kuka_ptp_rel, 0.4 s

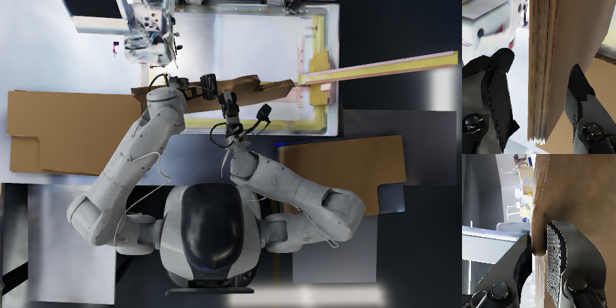R joints -101 67 138 -130 153 -25 -50, 462 -49 369, 96 19 -19, -18 -4 -98, 9. L joints 100 79 -131 -74 -45 -44 -71, 459 95 421, 39 -3 -92, -91 -17 -38, 31. Camera 268 -19 1421, 0 -4 -100, 1 -100 4

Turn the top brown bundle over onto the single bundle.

R: PTP_REL {A1 17.84, A2 -24.63, A3 -15.88, A4 -9.27, A5 -5.69, A6 17.63, A7 2.63}
R: GRIP(0.0)
L: PTP_REL {A1 -5.98, A2 -12.21, A3 7.56, A4 -10.18, A5 0.47, A6 12.16, A7 4.23}
L: GRIP(35.5)
